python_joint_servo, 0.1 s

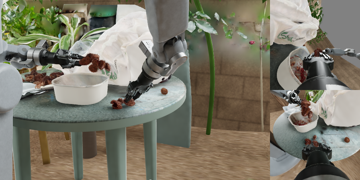R joints -37 -1 -49 95 48 12 -31, 328 -388 25, 38 55 -74, 83 -56 0, 28. L joints 38 -59 34 -84 -83 20 36, 388 -174 153, 4 -100 -2, -59 -4 81, 29. Camera -605 -702 359, 91 29 -29, 30 -95 0
right.servo_j([-0.645, -0.017, -0.854, 1.651, 0.844, 0.206, -0.543])
right.gripper.move(0.028)
left.servo_j([0.661, -1.029, 0.600, -1.459, -1.454, 0.344, 0.622])
left.gripper.move(0.029)

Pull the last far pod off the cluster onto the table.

right.servo_j([-0.647, -0.008, -0.855, 1.642, 0.838, 0.209, -0.537])
right.gripper.move(0.000)
left.servo_j([0.662, -1.029, 0.600, -1.465, -1.458, 0.348, 0.619])
left.gripper.move(0.000)
